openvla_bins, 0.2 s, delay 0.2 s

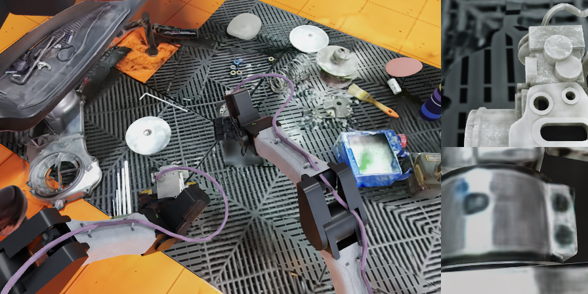R 52 -64 973, -8 -17 98, 99 -14 6, 93. L -133 113 877, -17 -37 91, 98 -16 12, 94. Camera 854, 0 -51 -86

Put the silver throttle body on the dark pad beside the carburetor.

136 132 114 128 128 128 255 127 127 131 128 128 128 255
